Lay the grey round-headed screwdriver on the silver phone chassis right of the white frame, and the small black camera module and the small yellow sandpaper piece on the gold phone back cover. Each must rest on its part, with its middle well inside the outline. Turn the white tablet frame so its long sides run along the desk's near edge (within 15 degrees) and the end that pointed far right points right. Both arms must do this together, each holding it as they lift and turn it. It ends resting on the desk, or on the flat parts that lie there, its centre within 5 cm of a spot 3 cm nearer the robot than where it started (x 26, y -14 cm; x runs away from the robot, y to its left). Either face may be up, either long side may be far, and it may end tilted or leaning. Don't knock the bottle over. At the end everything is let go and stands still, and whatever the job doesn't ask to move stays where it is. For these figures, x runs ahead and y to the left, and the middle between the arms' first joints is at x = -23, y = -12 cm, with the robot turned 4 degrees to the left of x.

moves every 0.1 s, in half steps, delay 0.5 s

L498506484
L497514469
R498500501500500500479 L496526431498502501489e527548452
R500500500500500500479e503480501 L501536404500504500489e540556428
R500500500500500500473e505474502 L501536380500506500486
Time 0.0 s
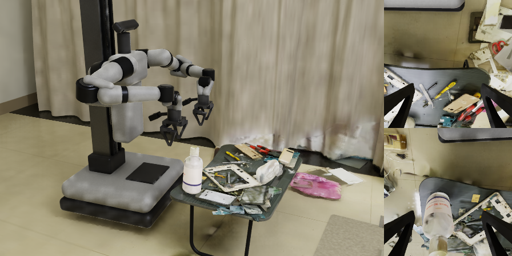C520 R481660646498600498537502593089e406595611 L514669733501600499533500594089e478613810

R506492494499500496485 L505532373497504499493
R505494496499500498476 L500536372497506499487
R497504503501500502484 L498538373497506499492
R497504503501500502480 L496540374500506500487e532522388
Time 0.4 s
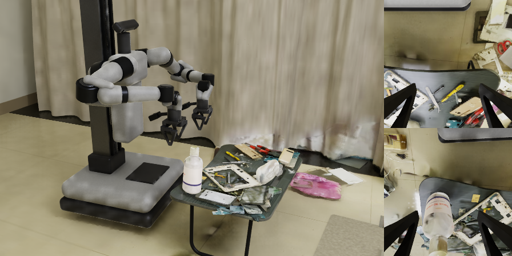C520 R481661646497600499537502593072e406594611 L512674724500600500535500594081e480620804

R501500502500500500489e503478503 L494540372500506500492e528510385
R502500499500500500494e505476502 L496536372497506499487
R506494498 L493536370496506499492
R504496499 L487538388499506503490e509490390
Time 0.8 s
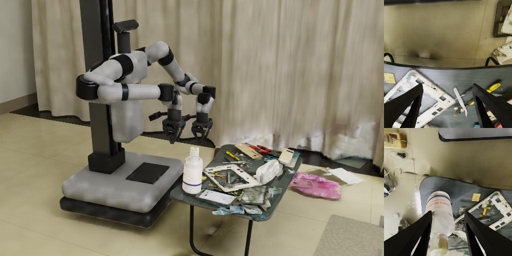C520 R481660645498600498537503593038e407592611 L511683700500600500539500592064e488630784

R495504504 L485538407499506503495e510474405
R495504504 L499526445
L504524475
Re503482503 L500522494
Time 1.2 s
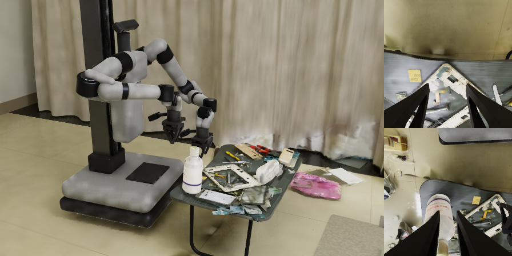C520 R481660645497600498537503593022e407590612 L511692677501600501542499591047e492634762

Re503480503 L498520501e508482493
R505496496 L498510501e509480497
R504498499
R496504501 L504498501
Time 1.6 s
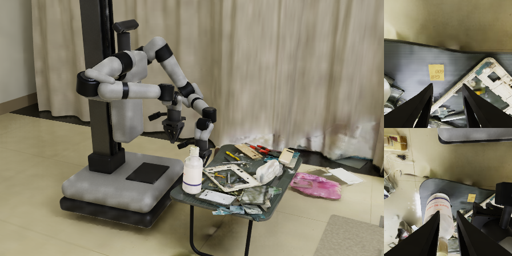C520 R481660646497600499537502593022e407589612 L509699661501600500546500589039e493632746

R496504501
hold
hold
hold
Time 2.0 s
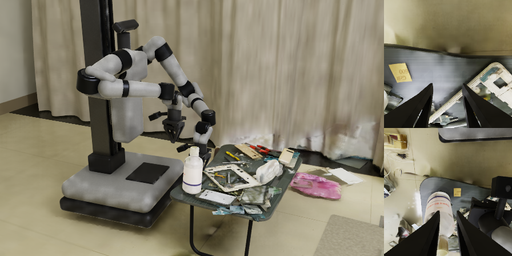C520 R481660645498600498537503593022e408587612 L509702661501600500547499588039e494630744

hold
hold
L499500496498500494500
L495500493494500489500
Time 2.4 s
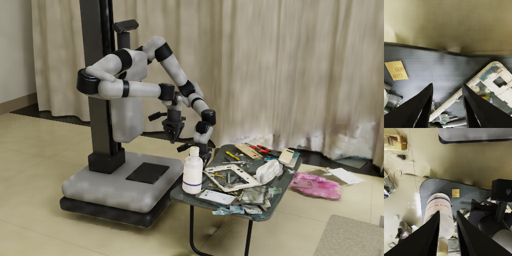C520 R481660646497600498537503593022e408587612 L509702661501600500546500589039e494630744

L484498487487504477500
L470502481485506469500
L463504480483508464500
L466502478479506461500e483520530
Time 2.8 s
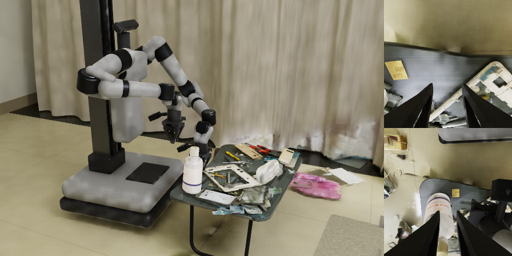C520 R481660646497600498537503593022e408587612 L509702661501600500545500589039e494630745

L463502473481506464500
L462502467483506470500
L463500458485504476500
L456496450487504481500
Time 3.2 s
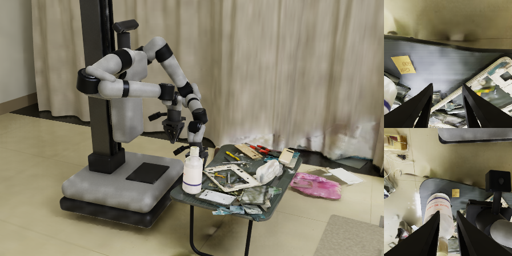C520 R481660646497600498537503593022e408587612 L508701657519598490546500589039e492633749

L463496458491504486500
L478500476495502491500
L490502491
L492502496
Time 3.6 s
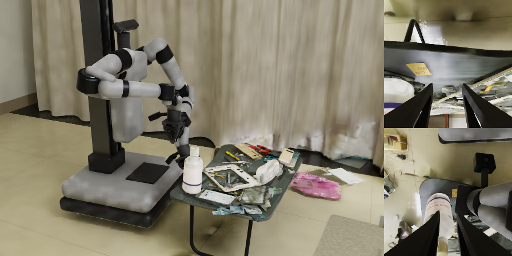C520 R481660646497600498537503593022e408587612 L502702652542588478548499588039e489637752

L490502497
L491500499
L492502501
L493502498
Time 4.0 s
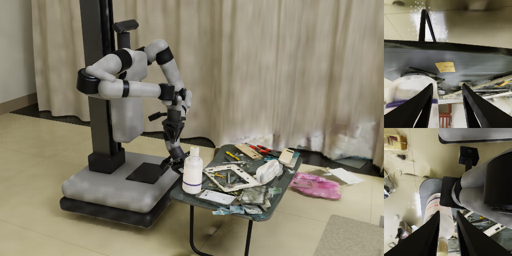C520 R481660646497600498537503593022e408587612 L498701646549583472549500587039e486640748

L495500498
hold
hold
hold
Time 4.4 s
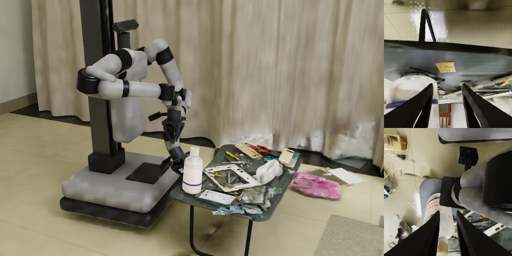C520 R481660646497600498537503593022e408587612 L497701645549583472549500587039e485640748

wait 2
L498504501
L498508501
L499520503
L499530503
L496530501
Re501486504 L496526499501502502500
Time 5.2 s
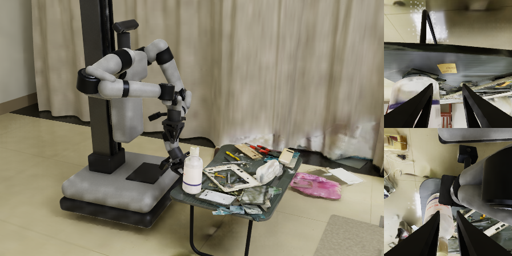C520 R481660646497600498537503593022e408587612 L497701645549583472550500587039e485640748

Re501484504 L497516499
R505494496 L499510498
R504496499 L500506500
R494502502 L498504501
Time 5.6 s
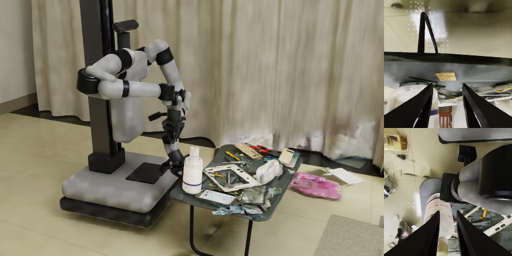C520 R481660646497600498537503593022e408586612 L497705646549583472550499587039e484641748

R496502501 L499504503
L499504503
L499504503500500500480
L500504500500500500480
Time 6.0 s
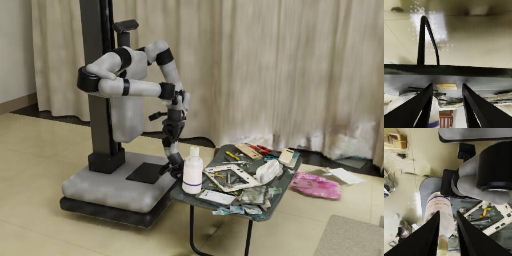C520 R481660645498600498537503593022e408585613 L496708645549583472550500586039e483642747

L501504502500500500490
L501504504500500500494
L501502502500500500494
L501502502502500499494
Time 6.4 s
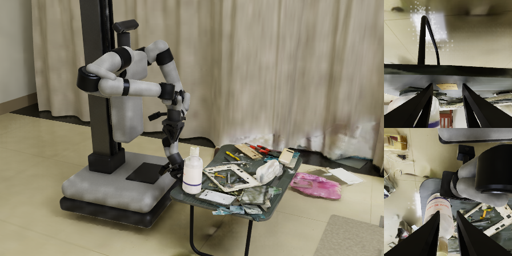C520 R481660646497600498537503593022e408585613 L496708645548583472551500586034e483642747

L501502502502500499504
hold
L503492503
L505480507
L513458519500498500500
L520438525498496501500
L549438552499486503500
L577448578502476506500
R514502508499508498500e511496502 L594460600504472505500
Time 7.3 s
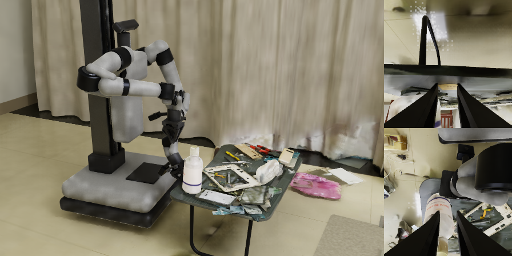C520 R481660646497600498537503593022e408585613 L496708646548583472551500586025e484642748

R528504518499516498500e522506503 L593464602502472506500
R565502538499532498500 L589472604500472506500
R591502552497546499500 L593476604500470506500
R597518561502550499500 L590484606500470506500
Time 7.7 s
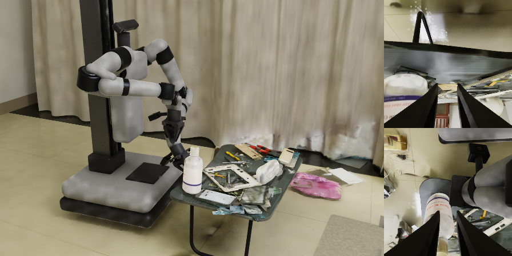C520 R481660646497600498537503593022e409585613 L500699653548584474546501589025e487638756

R597528556502552499500e586560520 L588486602500472506500
R596550531501556502500e584556527 L586490603500472506500e495474557
R595558516500554500500 L588488602500472506500e494476549
R596566501499556498500 L584492601500474506500
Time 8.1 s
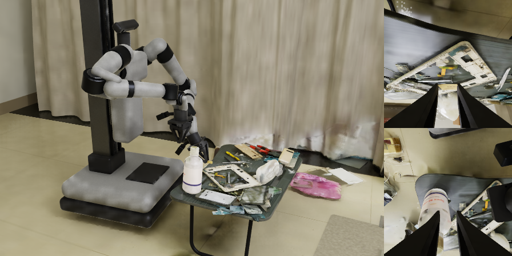C520 R490661650498600498555503584022e414589613 L518694674547587485527502596025e491631771

R587584500503556501500 L579498601501474508500
R582592498503556503500e574558556 L586498607501472508500
R587588498503556501500e577550566 L589492604501472508500
R578574504501546497500 L577494589502478506500
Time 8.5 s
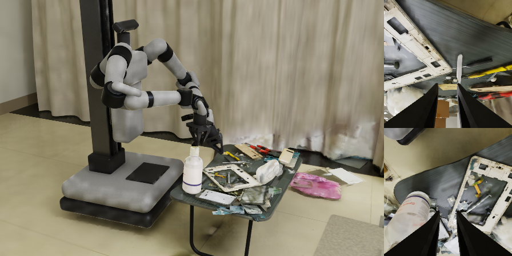C520 R511669658499600499583501555022e430602617 L537692696545589496506502600025e491625783

R569562509503538497500 L567494573499480504500
R534554511504520499500 L537500538499490503500
R509544512504508501500 L519504512498496501500
R500526506 L506502494
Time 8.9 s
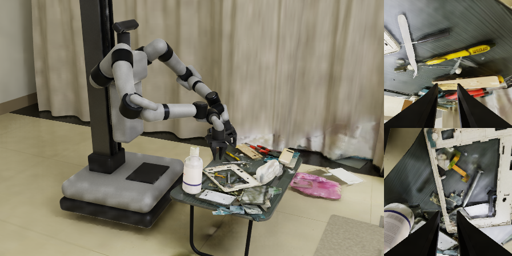C520 R529687654498600499599502516022e444615627 L553693717539592505486501599025e490620790

R499518503 L505500490
R499510504 L505496492
R499506504e504494501 L504494492
R499504503e504494501 L504492494
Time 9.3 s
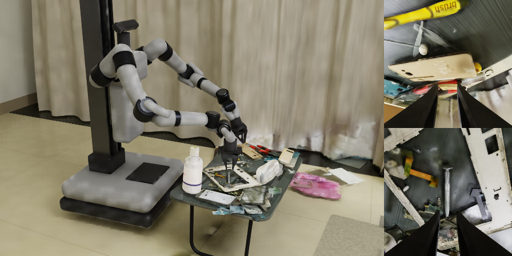C520 R540698654500600499600500494022e454622637 L564695731535593511474498597025e491617791

L506492494
L506492494
L504492494
L504492494
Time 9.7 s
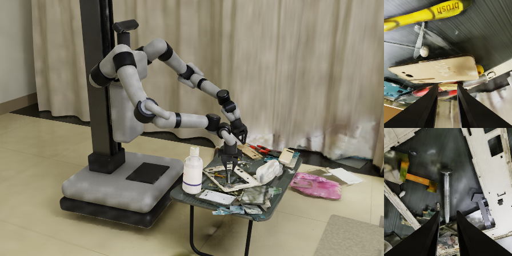C520 R540700654500600499600500493022e455623638 L564696731535593510474499597025e491618790

L502494495
L501496497
hold
L501496497
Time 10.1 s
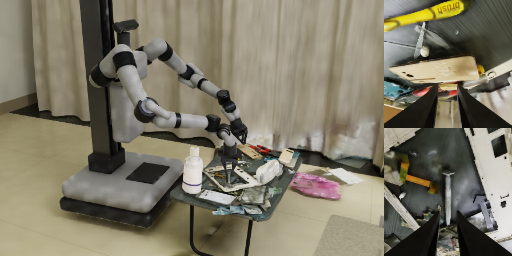C520 R540701654500600499600500493022e455622639 L564696731535593510474499597025e491618790

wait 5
R500504500
R499508503
R499520504 L500504500
R500530506 L500508500
R500534511 L500516500
R497534510 L503524501
R498524507 L500530506
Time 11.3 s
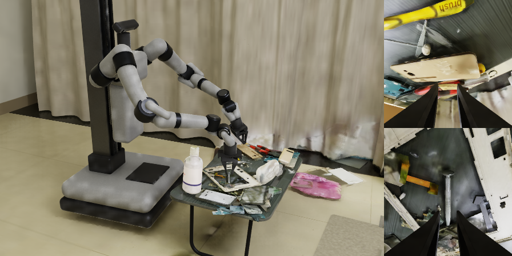C520 R540701655500600500600500493022e455623639 L565695730535593510474499597025e491618790

R500516506 L498530505
R501510504 L499520503
R501506502 L499516503
R499504503500498500484 L501510504
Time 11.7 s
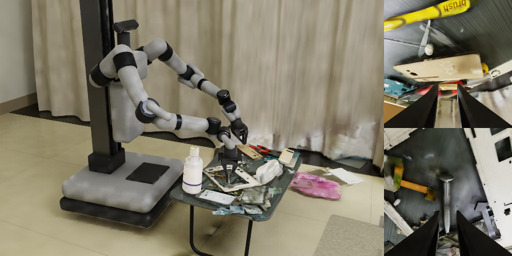C520 R540705655500600500600500493022e456624640 L565696729536593509475500597025e491619790

R498504501498498501484 L499508504
R498506501498500501494 L500506506
R498504501500500500495 L500506506
R498504501500500500495 L500506506
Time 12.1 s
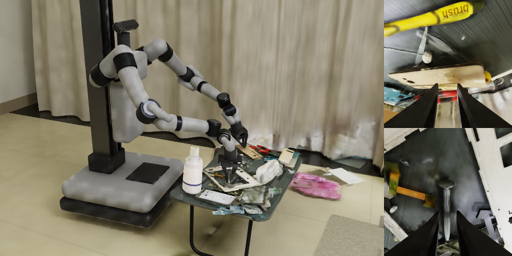C520 R540707656500600500600500493022e456625642 L565700729535593509475500597025e491621788

R496504501 L499504504502498499514
R498504501 L499502503500500500507
R498504501
R498504501
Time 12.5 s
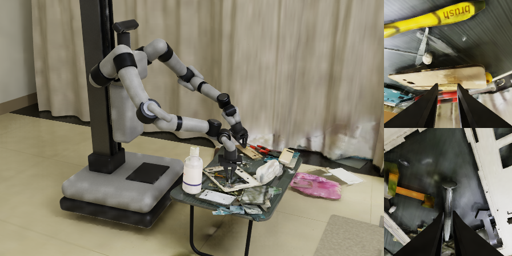C520 R541707656500600500600500494012e456625642 L565700729535593509475500597025e491621788

R498504501
hold
R497504499
R498500501504500501490
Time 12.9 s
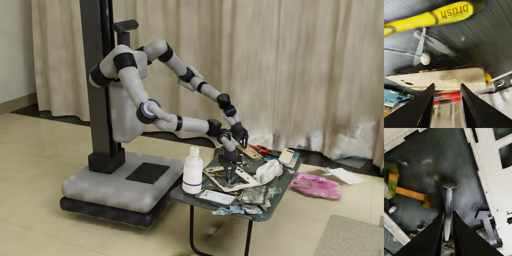C520 R541707656500600500600500494012e456625642 L565700730535593509475500597033e491621788

R498498501508500499490
R498492507515500499490 L500488500
R497488510517500500490 L500476500
R499490526511500500490 L492462484501502502500
R501492542 L486456469501504504500
R501474542 L470470436499510509500
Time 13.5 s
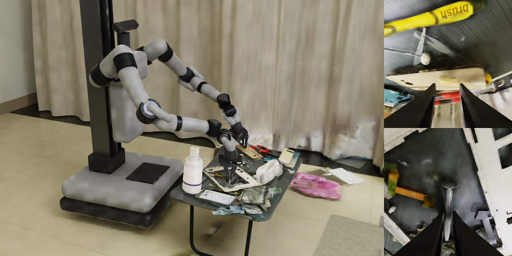C520 R541707656500600501600500494012e456625642 L565701730536593509475500597032e491621788

R505456537 L451492412497514516500
R502448489 L438506395496516518493
R498448443496498501490 L439506397498516518493
R498456394492496501490 L444504405498516518493
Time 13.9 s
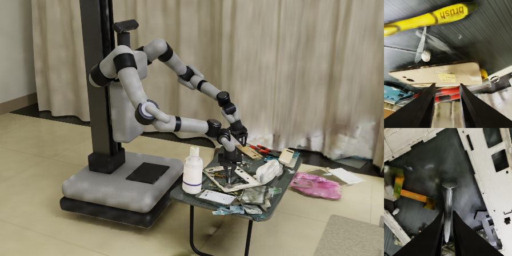C520 R541706658501600508600500493012e455626640 L564697729534593510475499597032e491620789

R495464376492496501490 L447500402498516518500
R488472373492496503490 L445502401498514518495
R479478373492496503490 L442504400498514518500
R466486378492496503490 L442504400498516518495
